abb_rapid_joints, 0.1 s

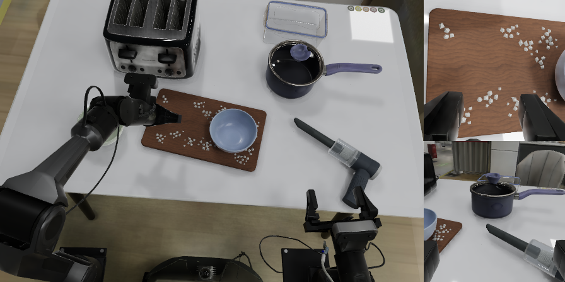R joints 6 -1 1 -1 9 2, 181 -272 176, 99 10 -13, 10 -99 4, 87. L joints -16 101 -69 -18 36 3, 384 136 132, 44 -30 -85, -25 -95 20, 40. Camera -4 5 873, 40 0 -92, 4 -100 2
T_ROB_R: MoveAbsJ [6.2,-1.4,0.6,-0.7,8.5,2.4], vmax, fine, tool0;
T_ROB_R: g_MoveTo 87.2;
T_ROB_L: MoveAbsJ [-16.4,101.3,-68.9,-17.6,36.3,3.1], vmax, fine, tool0;
T_ROB_L: g_MoveTo 40.3;

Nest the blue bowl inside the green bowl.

T_ROB_L: MoveAbsJ [-22.5,105.0,-73.9,-16.0,36.6,0.8], vmax, fine, tool0;
T_ROB_L: g_MoveTo 40.7;
